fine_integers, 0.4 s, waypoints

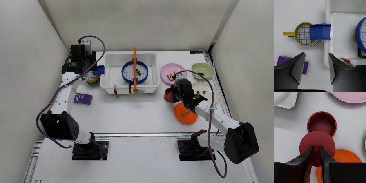R 288 -193 117, 73 18 -66, 26 -97 2, 12. L 399 296 270, 79 2 -61, 4 -100 2, 46. Camera -201 36 959, 52 0 -85, -1 -100 0
28834,-19295,11746,-27588,-3758,-12556,1214,39876,29584,27017,28118,788,13921,4595

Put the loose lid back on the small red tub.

32954,-19080,13010,-26962,-3945,-13121,0,39862,29577,27000,28122,794,13906,4600
